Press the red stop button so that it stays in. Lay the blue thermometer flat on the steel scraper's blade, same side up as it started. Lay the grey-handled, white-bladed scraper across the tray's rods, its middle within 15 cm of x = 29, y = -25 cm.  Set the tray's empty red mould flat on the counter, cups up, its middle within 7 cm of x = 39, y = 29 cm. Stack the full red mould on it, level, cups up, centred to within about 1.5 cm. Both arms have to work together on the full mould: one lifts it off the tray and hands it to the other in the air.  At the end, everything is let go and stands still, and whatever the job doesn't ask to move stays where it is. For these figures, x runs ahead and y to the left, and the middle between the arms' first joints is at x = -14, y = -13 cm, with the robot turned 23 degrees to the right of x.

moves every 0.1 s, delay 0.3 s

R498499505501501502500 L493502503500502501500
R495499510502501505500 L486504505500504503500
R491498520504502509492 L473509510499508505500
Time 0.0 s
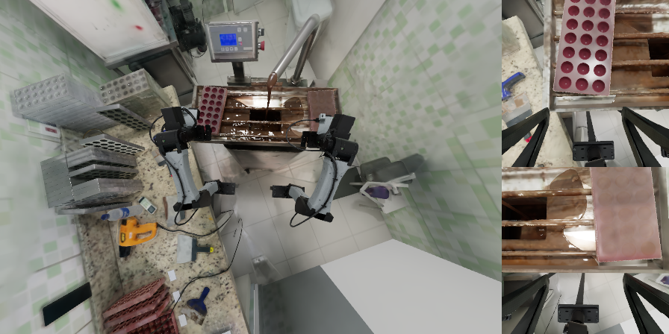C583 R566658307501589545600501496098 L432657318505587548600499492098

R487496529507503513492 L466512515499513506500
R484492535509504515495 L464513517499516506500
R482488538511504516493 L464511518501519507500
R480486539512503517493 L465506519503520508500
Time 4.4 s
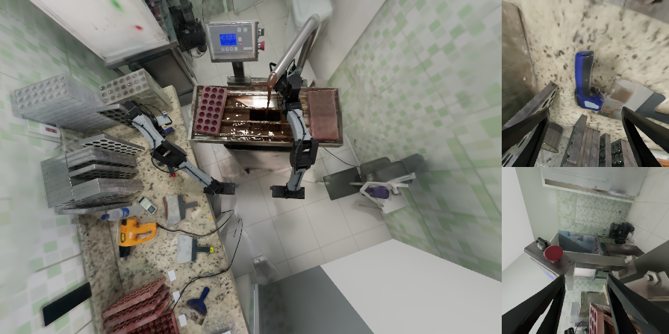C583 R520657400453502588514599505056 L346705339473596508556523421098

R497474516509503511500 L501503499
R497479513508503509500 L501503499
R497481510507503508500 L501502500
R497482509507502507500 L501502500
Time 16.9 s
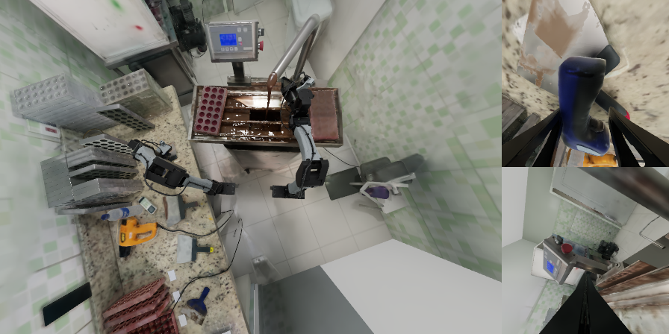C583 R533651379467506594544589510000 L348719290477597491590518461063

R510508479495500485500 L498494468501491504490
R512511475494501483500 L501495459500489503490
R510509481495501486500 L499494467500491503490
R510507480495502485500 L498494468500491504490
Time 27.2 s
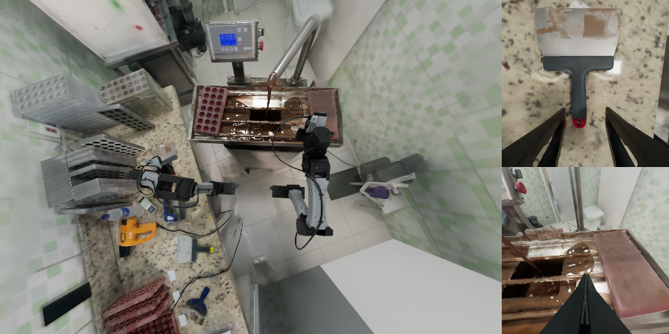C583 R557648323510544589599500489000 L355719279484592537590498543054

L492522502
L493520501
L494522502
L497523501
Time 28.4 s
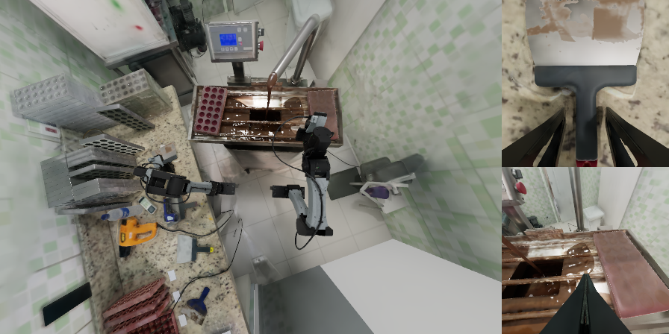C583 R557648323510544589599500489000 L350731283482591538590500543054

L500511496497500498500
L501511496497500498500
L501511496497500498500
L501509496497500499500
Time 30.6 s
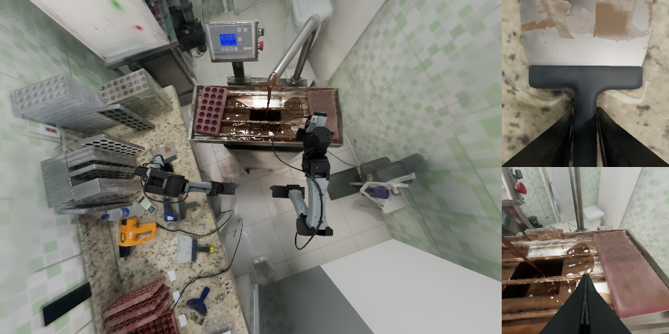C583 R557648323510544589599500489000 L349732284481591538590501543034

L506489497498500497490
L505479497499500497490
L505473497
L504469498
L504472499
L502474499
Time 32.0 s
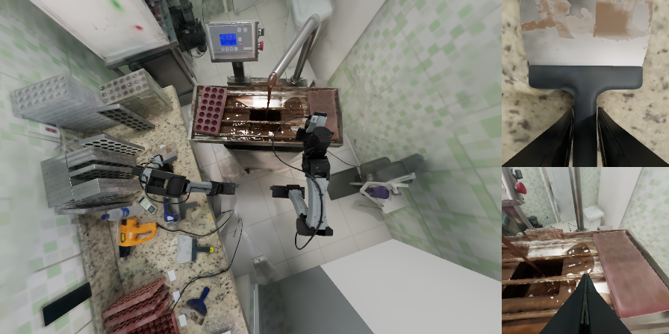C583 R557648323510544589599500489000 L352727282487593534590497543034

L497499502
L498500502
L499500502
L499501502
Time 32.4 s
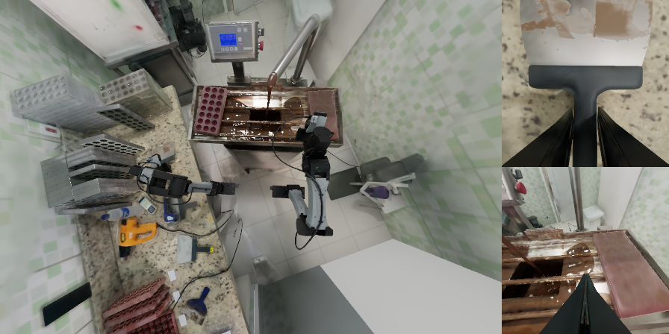C583 R557648323510544589599500489000 L351724282484592535590499543034

L499501502
L499501502
L499501502
hold
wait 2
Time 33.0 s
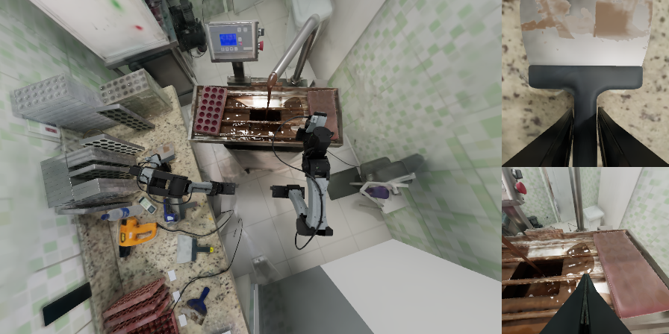C583 R557648323510544589599500489000 L350724283484592536590499543034

hold
hold
L505496501
L509490503500501498490
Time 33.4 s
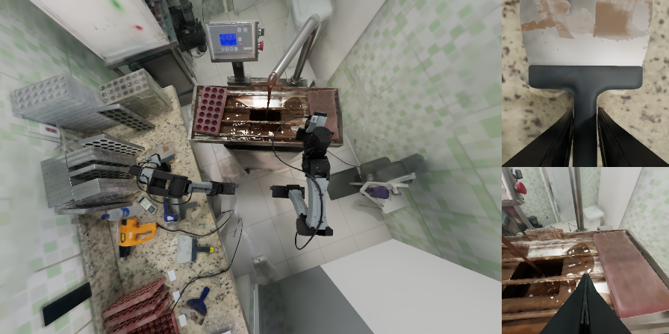C583 R557648323510544589599500489000 L350724283484592536590499543034

L519473508501503496490
L530456512501504494490
L538441516502506493490
L545435517503506491490
L550438515502505488490
L555443513501505486490
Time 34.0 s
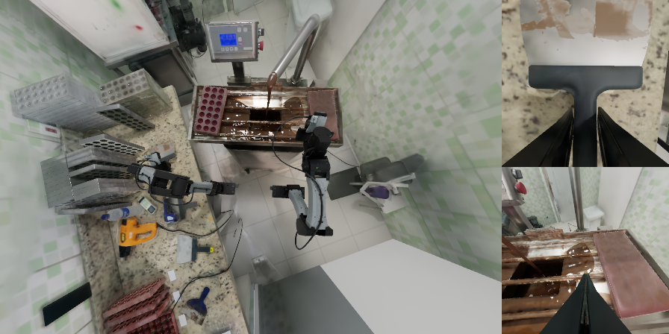C583 R557648323510544589599500489000 L354715287487592538592497538034

L559448512501505485490
L561449512502506486490
L564452513504506488490
L564454514505507489490
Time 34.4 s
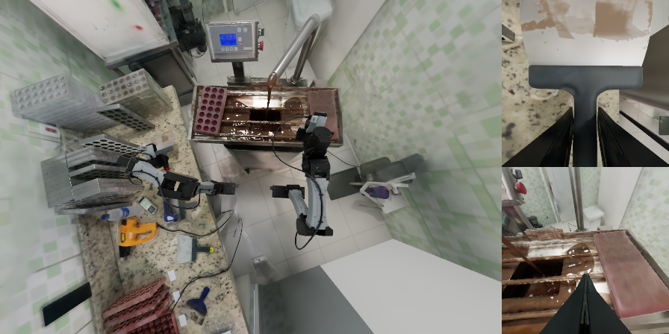C583 R557648323510544589599500489000 L363697293494591542595492532034

L561462513506506491490
L555469512506506493490
L549475510506505494490
L547478511507505496490
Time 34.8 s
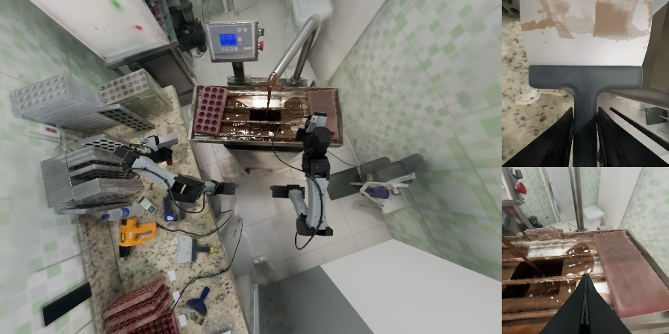C583 R557648323510544589599500489000 L381680300504588547597484521034

L546480512508505497490
L547482513509505498490
L547486514509505498490
L544489516510505499490
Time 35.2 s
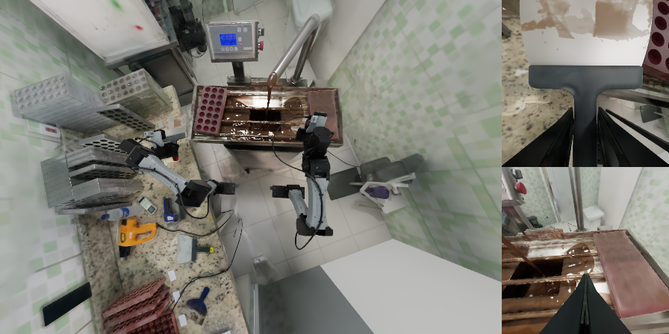C583 R557648323510544589599500489000 L393673304509585552598482513034

L542490517510505500490
L527493513508502500490
L526492514508502501490
L527492516509502501490
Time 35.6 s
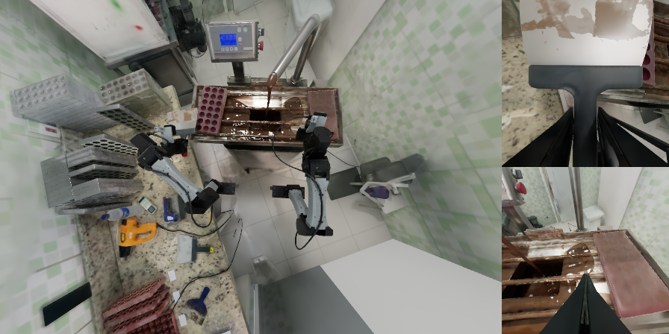C583 R557648323510544589599500489000 L408668309513580559598482502034

L534492518509503502490
L522494513507501503490
L519494514506499504490
L520497516505497504490
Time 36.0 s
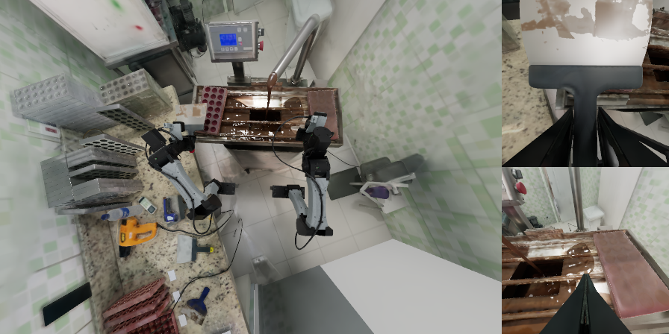C583 R557648323510544589599500489000 L420665314518574565598483493034

L529498519505499505490
L531498520505498505490
L527497522505495506490
L525499523504493506490
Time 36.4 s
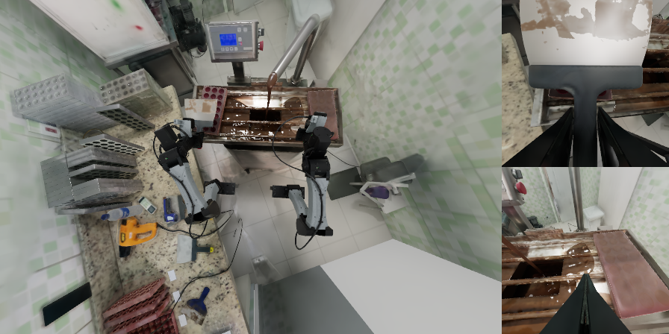C583 R557648323510544589599500489000 L431663318521571567598485485034

L524501524502492506490
L523505526499490506490
L523505527498490506490
L523501528498489506490
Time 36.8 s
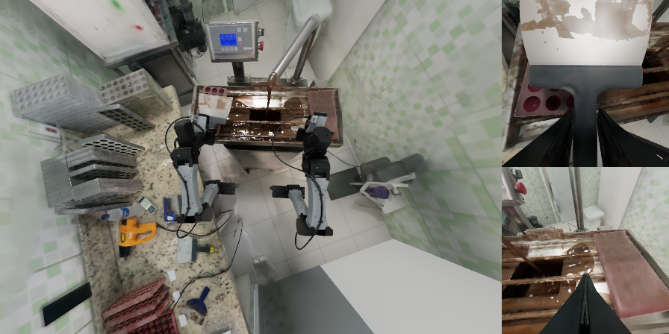C583 R557648323510544589599500489000 L446662322524570567597489478034

L524498528499488506490
L524500527498487506490
L512501519499488505490
L511505516496488505490
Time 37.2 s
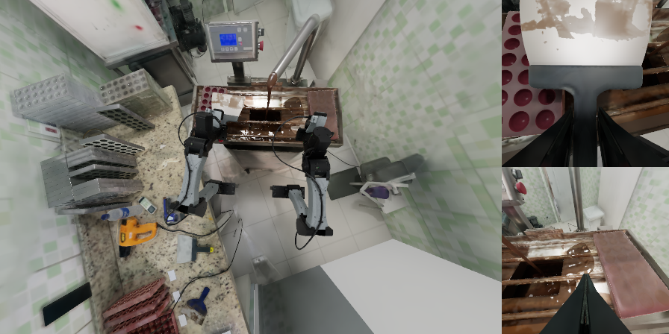C583 R557648323510544589599500489000 L459666328521577561597491478034

L514506515494488506490
L522508520493489507490
L516509514494491506490
L513512512493490507490
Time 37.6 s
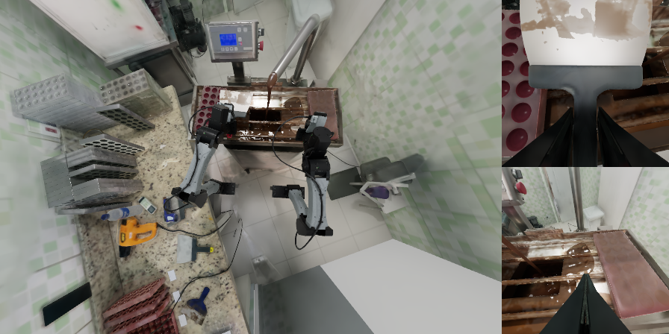C583 R557648323510544589599500489000 L470668334515581556598492484034

L514510512492490507490
L520509517493490507490
L514510511494492507490
L508514506494492508490
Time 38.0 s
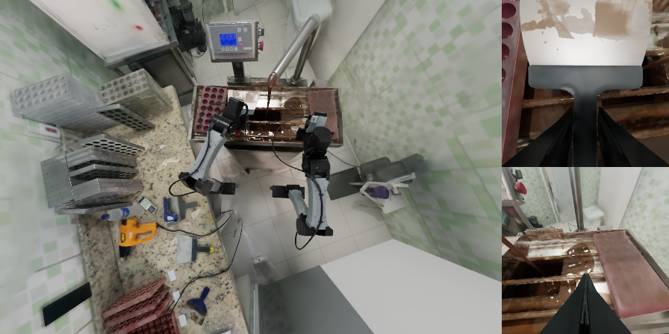C583 R557648323510544589599500489000 L480671339512586549599493488034

L503512505495492508490
L504510507496492508490
L502511507496493507490
L498513504497494507490
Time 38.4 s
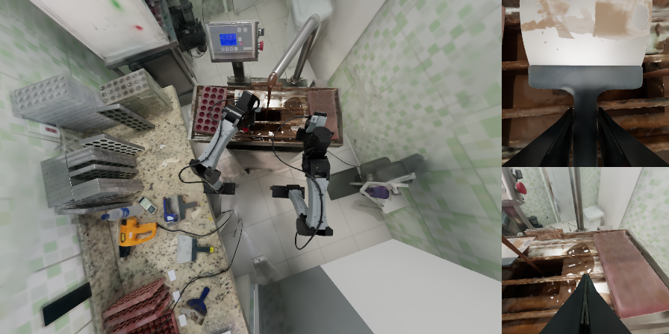C583 R557648323510544589599500489000 L488674342510590543599494490034

L493512502499495507490
L491511501500495507490
L492512502501496507490
L491513502501496507490
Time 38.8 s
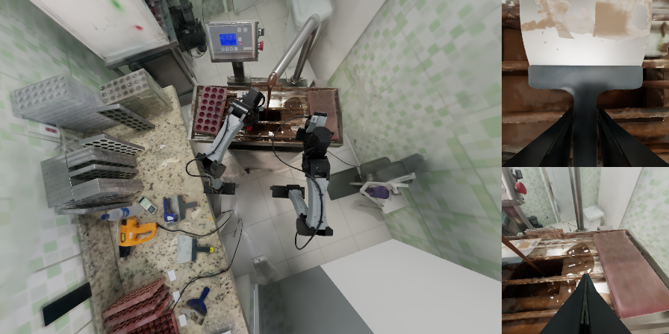C583 R557648323510544589599500489000 L492678344507592539600495494034

L491514503501496507490
L491513504502496506490
L491511504502497506490
L491510502501497506531
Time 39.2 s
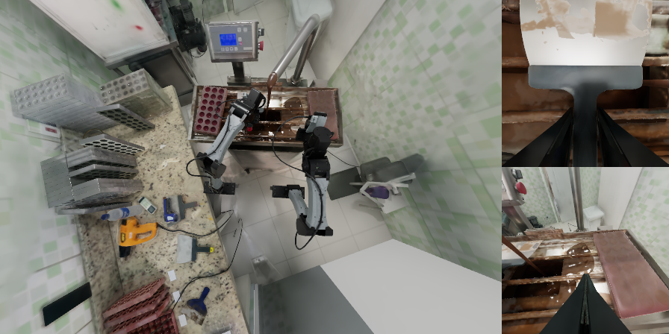C583 R557648323510544589599500489000 L492680343506593537600496494034

L491507499500497505531
L491507498500497505527
L490507499500497505500
L490507498500497505500
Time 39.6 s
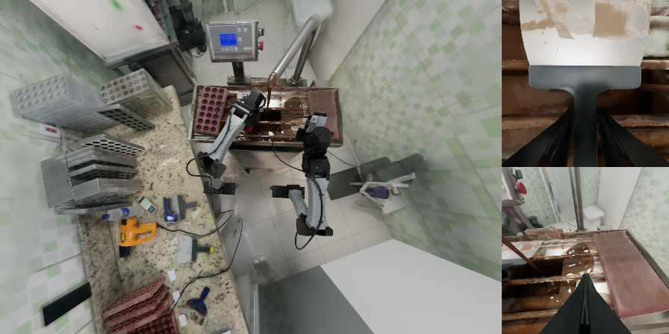C583 R557648323510544589599500489000 L492681345506592539600496495050

L491504499500498505500
L493500500501498504500
L495498500
L497499499
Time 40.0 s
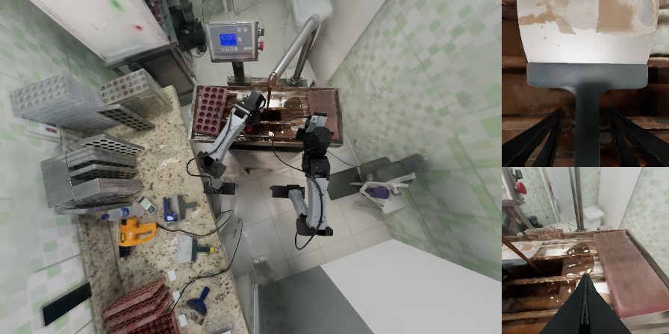C583 R557648323510544589599500489000 L491683344503592538600499496063

L498499498
L499499498
L500499498
L500499498
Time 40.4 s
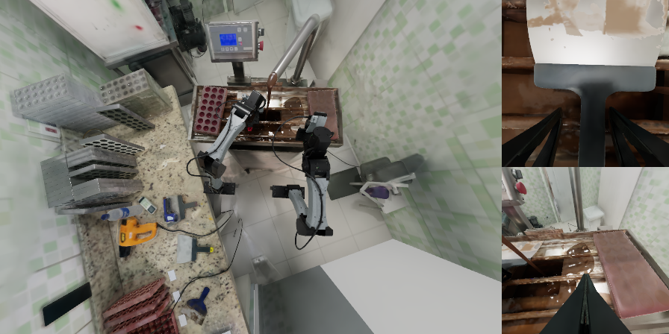C583 R557648323510544589599500489000 L490683345500592540600501497063

hold
hold
hold
hold
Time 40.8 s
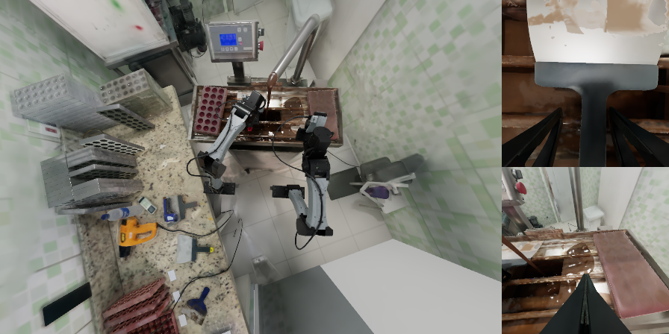C583 R557648323510544589599500489000 L490683344500592539600502497063

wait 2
R500501500499500499514 L501492499
R501501500497500497507 L501485498
R504502501494501494511 L500474501502502501500
R507504502490502491505 L498468504503503503500
R509507501487503487517 L493475515505506509500
R510510499484503485512 L488488526506509516500
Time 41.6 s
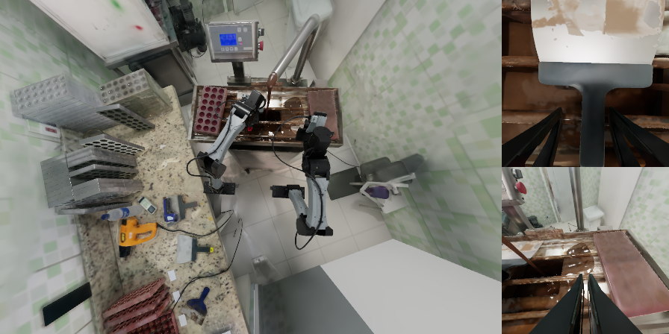C583 R557648324510544589599499489009 L490679344500592540600501497063

R510512498482503483519 L485500535506511522500
R512513497481504483513 L484503540507513525500
R513514496481504482518 L480500540508512525500
R513515495480504482512 L476497538508511525500
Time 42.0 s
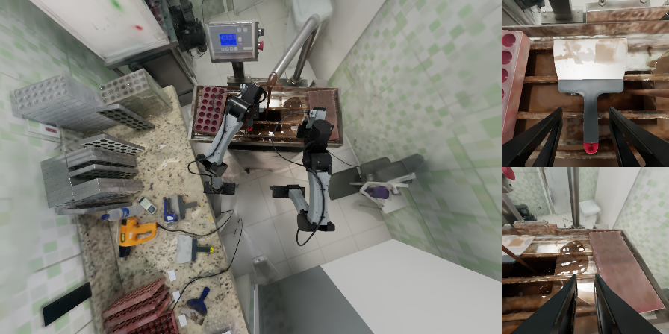C583 R559648326516551584599488488028 L490665348500586550600504492063

R514514495480504481516 L474497532506509525500
R514513495480504481510 L474499529504508525500
R514515494480504481512 L471505522501506526500
R514515493480504481507 L467509515498504527500
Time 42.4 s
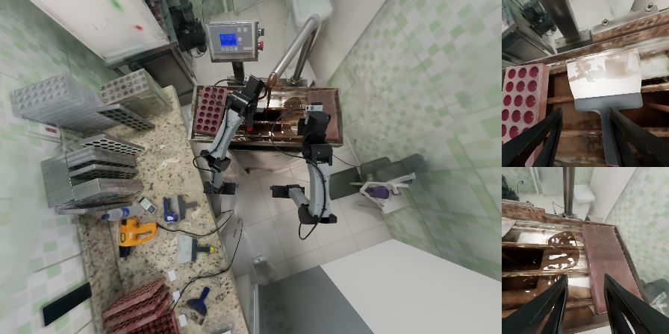C583 R562650327527560575595472489051 L485662357490580558595525483063

R514515493480504481508 L463514506494501528500
R515514494480504481505 L460517500491499528500
R515514493480504481505 L457518493489497528506
R515514493480504480500 L454518489488496528506
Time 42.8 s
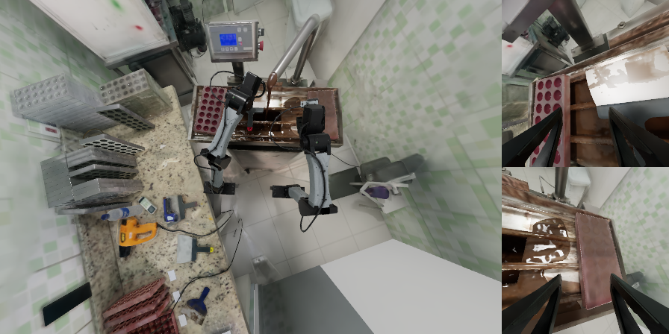C583 R564653329538566564589456493065 L478659361477574562587545479063

R514515493480504480500 L454516486488495528505
R514514493481504481500 L456508486490495525500
R512509492485503485500 L466500490494496518500
R512508492485503484500 L471503492494497514500
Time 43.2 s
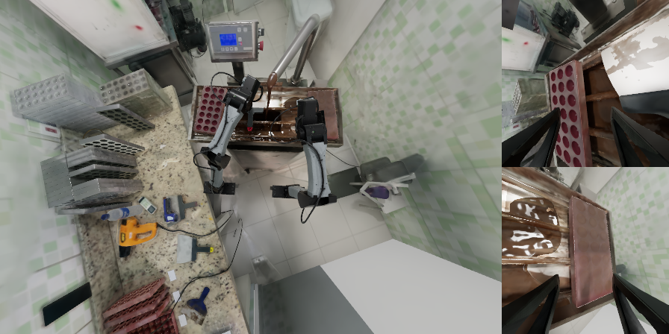C583 R567656330550569552581442499071 L467665359457572554573563474069

R512507493485503484500 L475507494493497512500
R509507494486502486500 L479509495493497510500
R509508494486502487500 L484511498493498506500
R508506492488502488500 L487514500493498504500
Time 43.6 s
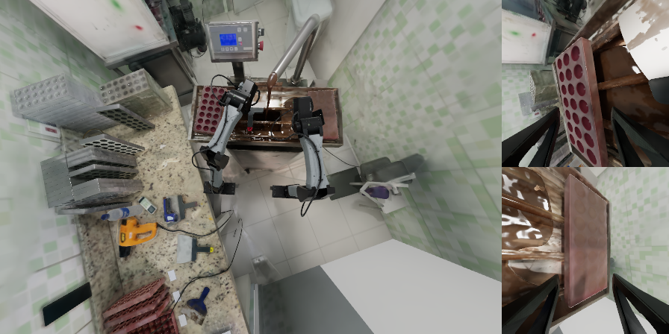C583 R570660330561567541572431505071 L458668356443568547563573471070

R508503493489502488500 L489517501493499503500
R507504493489501489500 L491520501492499503500
R506503494490501490500 L494520501492499502500
R506503494490501490500 L496520503493499501500
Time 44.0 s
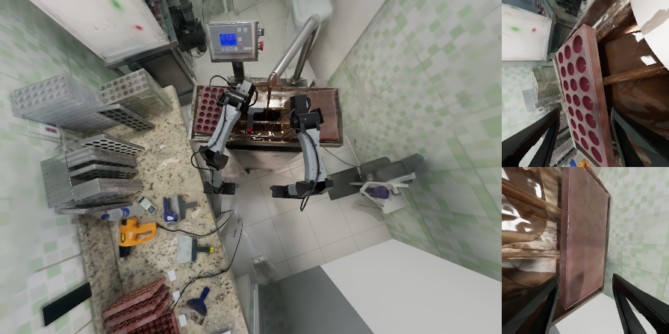C583 R572662330566566535568427510071 L456668355441567544561574471070

R506503494490501490500 L496522503492499500500
R505503494490501491500 L497524504492499500500
R504502494491501492500 L497523504492499500500
R503500494493500493500 L498521504493500501500
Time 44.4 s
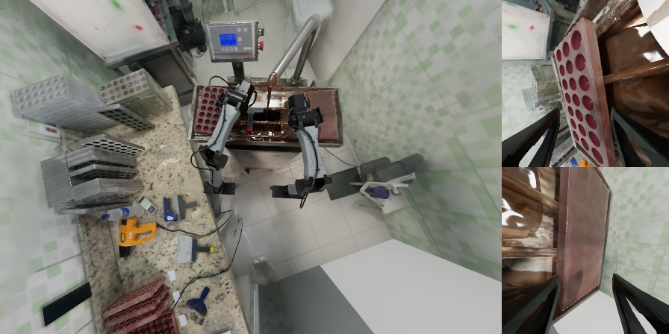C583 R573663330570564531564424513071 L454669355440568543561573470070

R503499493494500494500 L498518504494500501500
R503500493494500495500 L498517503494500501500
R502500493495500495500 L498517503494500501500
R502500494495500496500 L497517503494500501500
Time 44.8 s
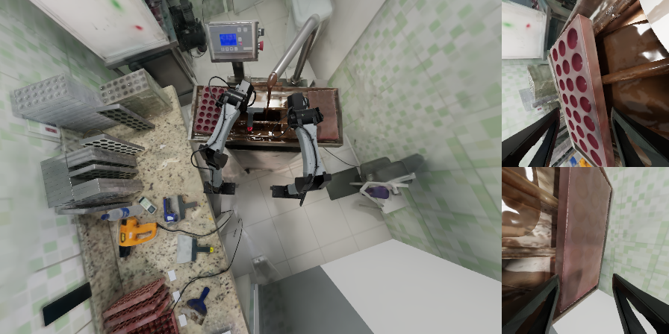C583 R574664331572563529561423515071 L454670355440569541562572469070

R501501496496500497500 L498515503495500501500
R501502497497500498500 L499511502496500501500
R501501499 L500506500
hold
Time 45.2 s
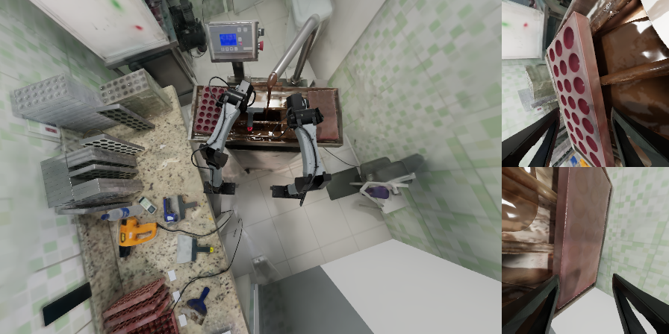C583 R574664329574561527559421517071 L454673356440570539562571467070

hold
hold
hold
R500502500 L498501500
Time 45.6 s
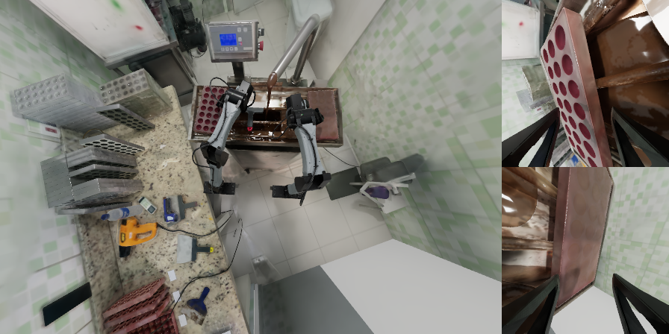C583 R574664329575561526558421519071 L454675356440571537561571465070

R499504500500501501500 L496502501
R499509500498501502500 L490507504
R498513500497502504500 L485508507501499501500
R498518500495502505500 L482508510503499500500
R497521500495503506500 L482504512505499499500
R498521499495503507500 L486499511506500499500
R499521499496504508500 L488496508506500499500
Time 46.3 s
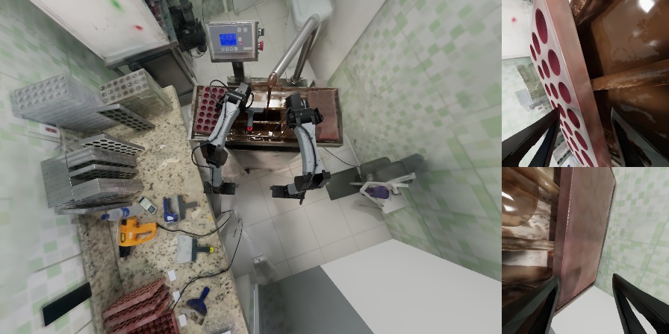C583 R574665329575561524557421521071 L450681356437571533560570461070

R505521500497503507500 L493495505504500499500
R510521501498503506500 L495495503504500499500
R510518501499503505500 L497495502503500499500
R509518503499501505500 L498495501503500499500
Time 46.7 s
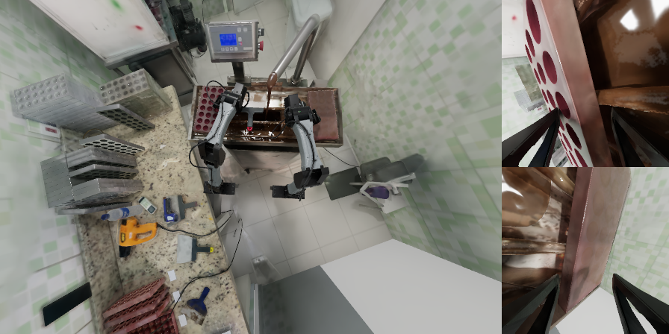C583 R574671329574565519560424525071 L446683359437570534559572464070

R508516504500500504500 L498494501502499498500
R509516504499500504500 L498495501
R508514504500501504500 L498495501
R506511504501500504500 L498495501
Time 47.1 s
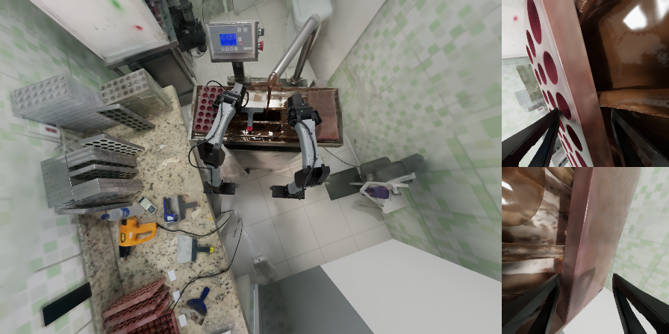C583 R577674330573566517562425524071 L445683359437569535559572464070

R506513504500500503500 L499495500
R508513503500501503500 L500495500
R508512503500501503500 L501495500
R506511502500501503500 L501495500
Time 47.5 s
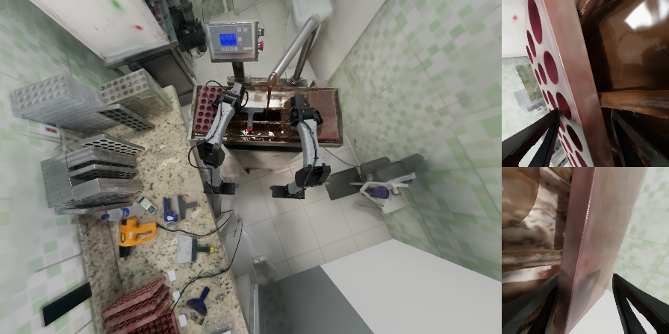C583 R579676330573566516562426524071 L445683360437570534560572464070

R504510502 L501495500
R502509502 L501495500
R502508501 L501496500
R502508501 L501496500
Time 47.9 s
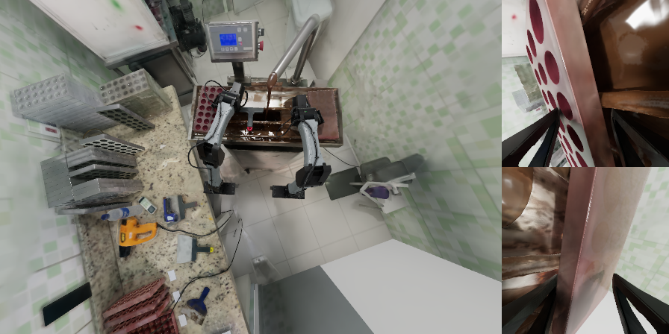C583 R581677331573567516563426524071 L445683360438570534561571465070

R502508500 L501497499
R501508500 L501498500
R500506500
R499504501
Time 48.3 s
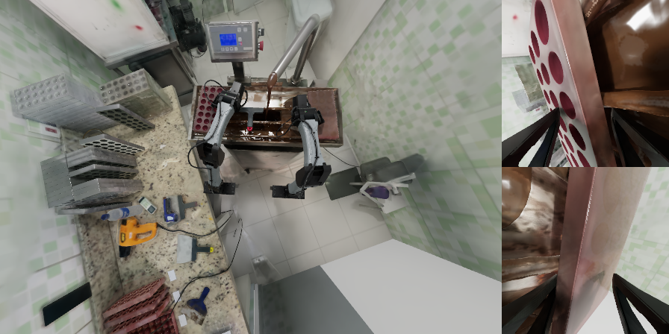C583 R581678331573567516563426524071 L445682360438570535561571465070

hold
hold
hold
hold
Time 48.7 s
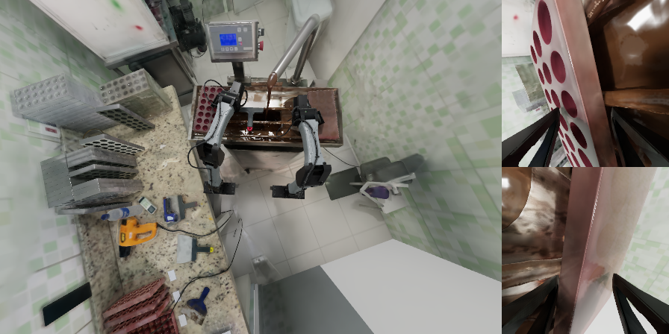C583 R582679331572568516564427524071 L445682360438570535561571466070

hold
R502497500502499498500 L499498500502501503500
R503494500503499496500 L498496500504501505500
R507486500507498490491 L496490499508502509493
R511474501513497485491 L496486501511503513493
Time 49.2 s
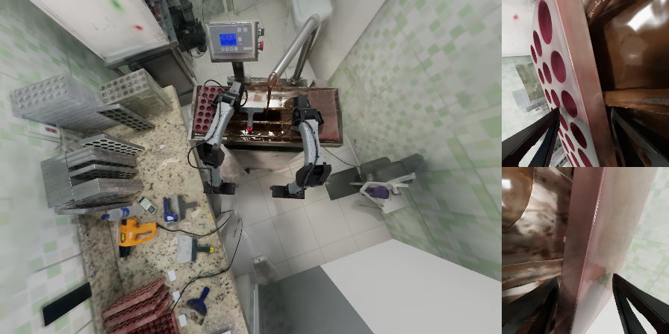C583 R581680331571568516565427524071 L445682360438570535561571466070

R511469500516496481484 L497482503515504517485
R510463500518496478489 L496476505518504520489
R506459503520497475482 L495471506521503521482
R504457503521498473487 L495466507524502521488
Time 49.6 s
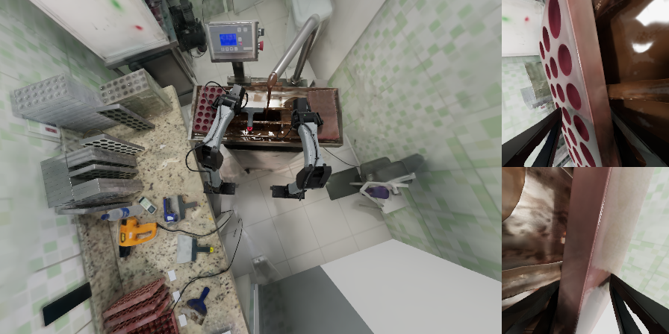C583 R583680331575563519559422523061 L444680358434564540556577469062

R505455503520501474486 L494467506522500519488
R506458501518502478492 L494470505519499517494
R507458501515504484460 L494475505514497512460
R507461498513505488462 L495482503510497509463
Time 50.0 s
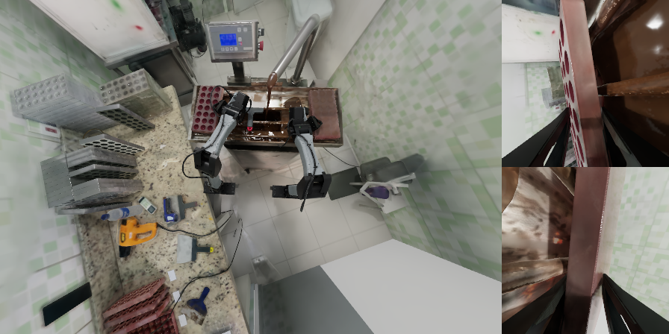C583 R583679331583546532542411517042 L445677358428546553541589479041

R508469496508504493468 L496487502506498506474
R506484495501503496475 L497492501503499504476
R505487495502502497476 L497491501503499504476
R505487495502502497476 L497491501503499503476
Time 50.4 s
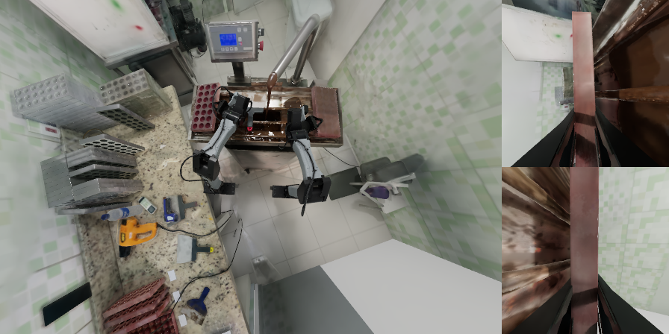C583 R583671332588529537529404504025 L444672359424532557532594490025

R505487495502502497490 L498491501504499502490
R503484495502502497490 L499489501504499503490
R502482495503503496490 L500488500504499503490
R498474495503503494490 L502484499504499505490
